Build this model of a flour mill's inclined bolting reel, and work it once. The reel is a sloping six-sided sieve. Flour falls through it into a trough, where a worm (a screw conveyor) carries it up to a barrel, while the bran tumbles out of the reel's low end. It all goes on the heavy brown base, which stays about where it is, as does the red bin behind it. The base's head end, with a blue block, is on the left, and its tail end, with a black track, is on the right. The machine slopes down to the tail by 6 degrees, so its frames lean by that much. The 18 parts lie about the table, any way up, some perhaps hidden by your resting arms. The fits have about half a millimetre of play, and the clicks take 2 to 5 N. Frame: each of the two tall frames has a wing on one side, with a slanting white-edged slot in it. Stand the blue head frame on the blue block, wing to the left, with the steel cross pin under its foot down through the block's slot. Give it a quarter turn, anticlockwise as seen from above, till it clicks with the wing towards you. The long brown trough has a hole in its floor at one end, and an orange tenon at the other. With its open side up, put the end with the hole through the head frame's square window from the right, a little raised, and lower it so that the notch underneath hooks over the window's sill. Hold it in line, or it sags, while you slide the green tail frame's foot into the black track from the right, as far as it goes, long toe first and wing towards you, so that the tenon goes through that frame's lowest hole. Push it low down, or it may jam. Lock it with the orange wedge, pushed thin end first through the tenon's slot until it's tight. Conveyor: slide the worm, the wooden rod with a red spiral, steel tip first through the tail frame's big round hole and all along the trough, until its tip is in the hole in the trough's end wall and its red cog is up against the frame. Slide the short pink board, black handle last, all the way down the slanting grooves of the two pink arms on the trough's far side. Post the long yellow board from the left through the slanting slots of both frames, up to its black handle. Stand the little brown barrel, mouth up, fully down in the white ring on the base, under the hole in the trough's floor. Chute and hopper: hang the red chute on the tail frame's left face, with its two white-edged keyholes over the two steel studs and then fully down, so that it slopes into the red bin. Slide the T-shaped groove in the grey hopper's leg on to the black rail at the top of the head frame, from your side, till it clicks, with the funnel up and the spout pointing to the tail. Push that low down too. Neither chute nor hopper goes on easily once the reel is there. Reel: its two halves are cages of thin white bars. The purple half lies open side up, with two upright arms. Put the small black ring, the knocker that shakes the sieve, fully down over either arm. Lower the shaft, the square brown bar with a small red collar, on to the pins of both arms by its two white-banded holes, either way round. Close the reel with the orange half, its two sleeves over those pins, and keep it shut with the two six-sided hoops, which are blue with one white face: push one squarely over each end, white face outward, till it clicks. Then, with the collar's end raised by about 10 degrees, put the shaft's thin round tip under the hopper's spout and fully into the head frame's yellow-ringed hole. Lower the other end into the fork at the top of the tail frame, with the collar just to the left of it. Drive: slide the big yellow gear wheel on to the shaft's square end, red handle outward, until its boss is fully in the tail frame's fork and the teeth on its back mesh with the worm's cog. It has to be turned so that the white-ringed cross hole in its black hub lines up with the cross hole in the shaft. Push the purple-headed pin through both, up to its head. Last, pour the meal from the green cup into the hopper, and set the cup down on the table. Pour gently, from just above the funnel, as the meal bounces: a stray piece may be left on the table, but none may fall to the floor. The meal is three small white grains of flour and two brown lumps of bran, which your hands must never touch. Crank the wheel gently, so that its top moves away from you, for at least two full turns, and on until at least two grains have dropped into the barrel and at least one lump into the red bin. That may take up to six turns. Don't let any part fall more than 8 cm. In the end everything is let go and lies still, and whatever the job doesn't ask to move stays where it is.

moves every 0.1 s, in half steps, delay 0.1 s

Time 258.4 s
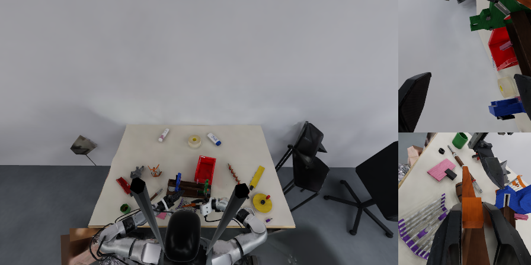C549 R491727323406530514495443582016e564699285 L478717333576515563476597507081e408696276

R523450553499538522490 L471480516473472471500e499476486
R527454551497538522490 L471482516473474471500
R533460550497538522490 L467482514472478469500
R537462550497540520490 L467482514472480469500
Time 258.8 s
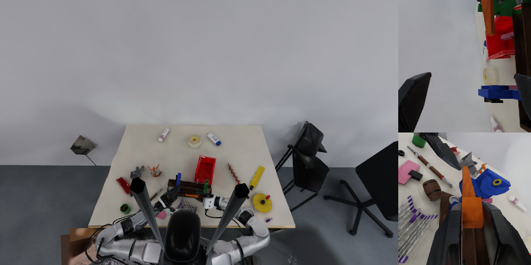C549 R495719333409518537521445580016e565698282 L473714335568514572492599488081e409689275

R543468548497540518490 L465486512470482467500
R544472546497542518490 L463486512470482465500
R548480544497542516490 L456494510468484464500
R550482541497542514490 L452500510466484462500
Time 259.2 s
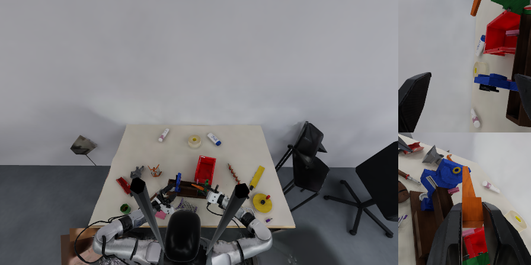C549 R504715341420510559547450572016e566696279 L468711336564515575512595471081e413678274

R554490537495542512490 L448504509464486464500
R556496533495542510490 L446506507464488468500
R558506529494542506490 L446510505464490468500e497498488
R559512525494542504490 L444510505464492468500e493506488
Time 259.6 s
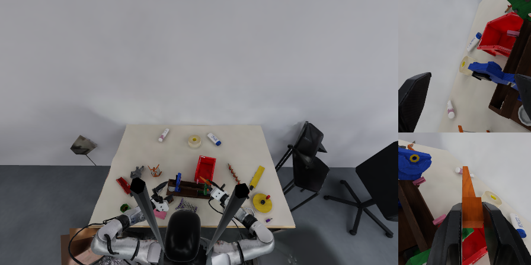C549 R514714348437507578567455559016e567694277 L461711336563517575532583454081e414674273

R561520519494544500490 L442516503462492470500
R563526513492544498490 L438522501459494472500
R560538505490542495490 L438518501461496472500
R560546499490542495490 L436516501463496472500
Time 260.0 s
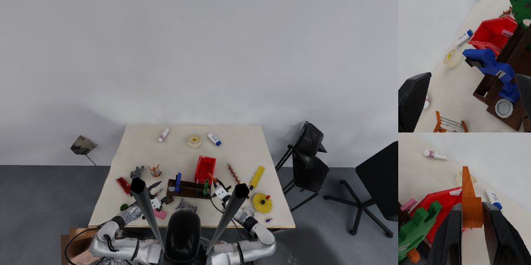C549 R525717351460511591581457540016e567693276 L453713336566522572546563438081e414675272

R550560491488542499490 L436516499463496472500
R541570484488542505490 L434516499463496474500
R521580475487536513490 L432518499463498476500
R506582470487532519490 L430522500463498478500
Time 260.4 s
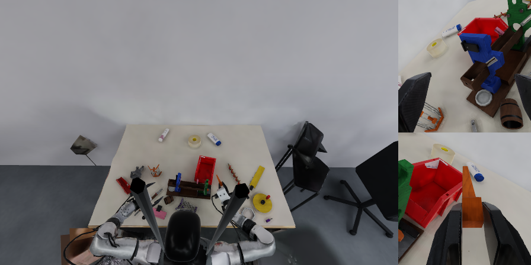C549 R533729349485517597590462521016e567697275 L445716335571526565554538425081e413677273

R497556476491520514490e498552496 L446518501473496485500
R487550473493516518490e494556492 L442524497471496487500
R479546473495516522490 L438528493467498486500
R475532479499512520490 L444524497473496489500
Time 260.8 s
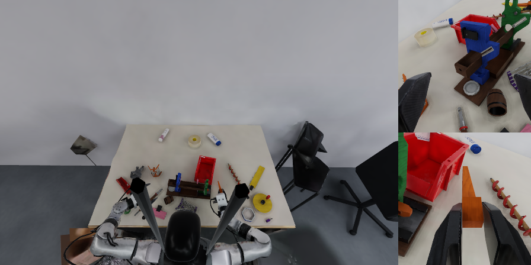C549 R531741344496524597596476510016e566707275 L437719334576528559556518419081e411681273

R477532477497512520490 L440524495476498491500
R477536473495510518490 L441528491476500491500
R468538470495508520490 L438528493476498491500
R479524477499506512490 L450518495482498497500
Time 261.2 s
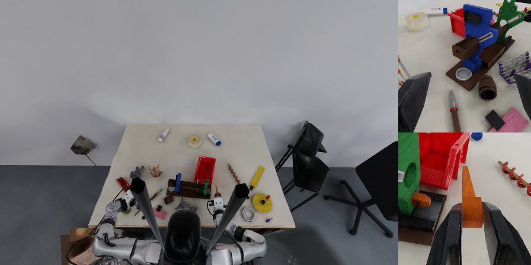C549 R527747341501527596599488503016e564714276 L429723333579530554556501417081e409686273

R479518479499504512490 L466508498490498501500
R479516481497504512490 L480502499496496504500
R477516481497504512490 L486500501
R481514483499502510490 L488500501
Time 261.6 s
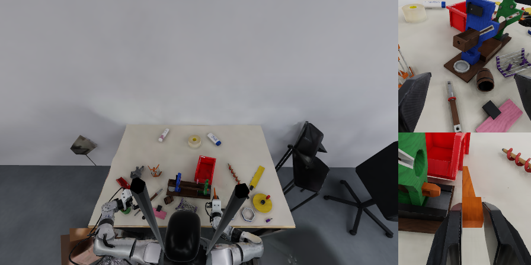C549 R524750339503529596600495499016e562719275 L427724332580530552555497417081e409689274

R483512483498502508490 L488502501
R483510483498500508490 L488502501
R481510483498500508490 L488502501
R481510483499500510490 L492502500
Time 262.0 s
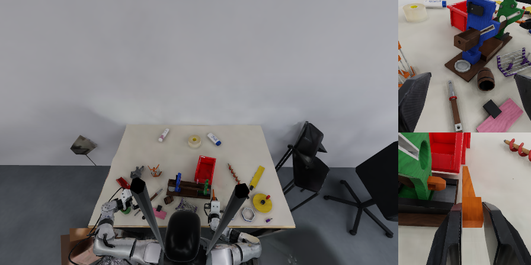C549 R523752337504531595600500496016e560721275 L426724332579532553556498417081e409688274

R485508487500500506490 L496502500
R489504489
R491500490
R491500490
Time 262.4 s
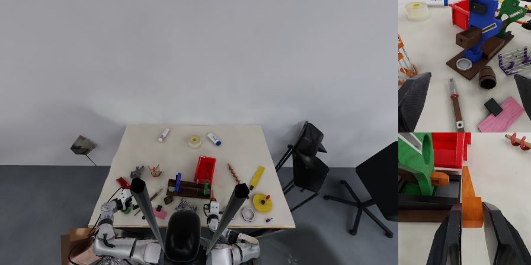C549 R522753336505531595600501495016e559723274 L425724332578532553557498418081e409688274

R491500490
R491500490
R492498492
R494498496
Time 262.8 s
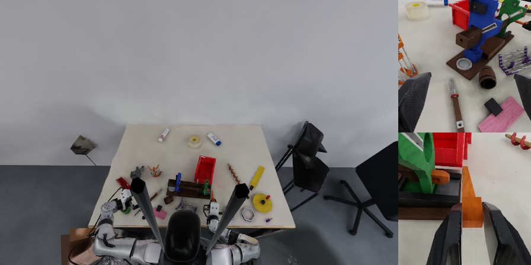C549 R521753335504531595600502495016e559723274 L425724332578532553557498418081e409688274

R496500498
hold
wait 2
R486510493496502508490 L500500498
R475518487495506514490
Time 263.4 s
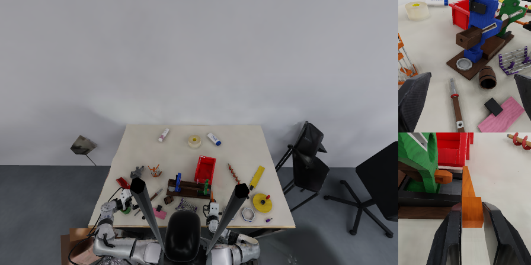C549 R520753335503531595600503496016e558724274 L425724332578532553557498418081e409688274

R471520485495508516490 L500498498
R482518491495506510490
R486512499498504504490
R488510503
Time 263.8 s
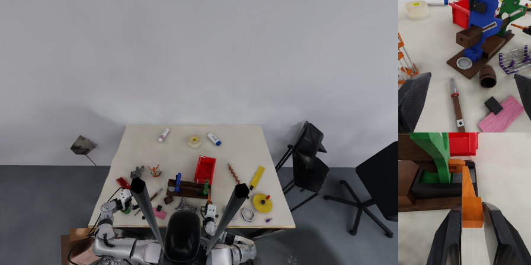C549 R515756333503534594599512492016e555728273 L425724332578533553557499418081e409688274

R486510507
R488508509
R488508509
R488506509
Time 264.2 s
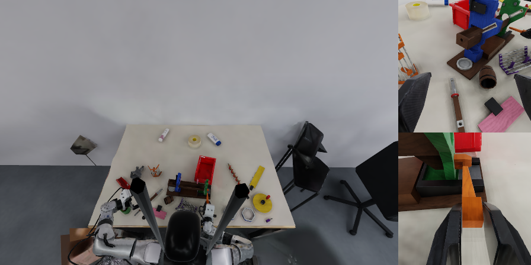C549 R513757334504534594599512492016e553730274 L425724332578532554557498418081e409688274

R490504507
R496504504
hold
hold
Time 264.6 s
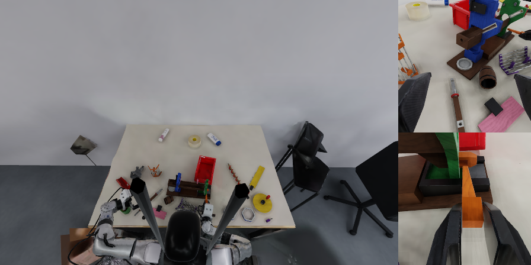C549 R512758334504535594599512491016e552731275 L425724332578532554557498418081e409688274

hold
hold
R498498504
R496498508
R497500510
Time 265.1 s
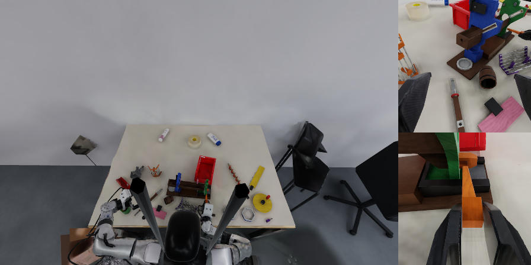C549 R511758335504534594599511492016e552731275 L425724332578532554557498418081e409688274

R499502512498498500490
R501502512
R503500512
R503500510
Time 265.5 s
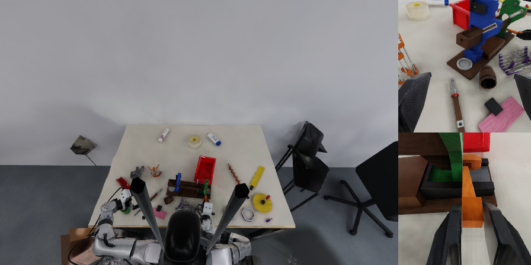C549 R511758337503535594599511493016e551730276 L425724332578532554557498418081e409688274

R503498510
R503498510
R503498510
R501498512
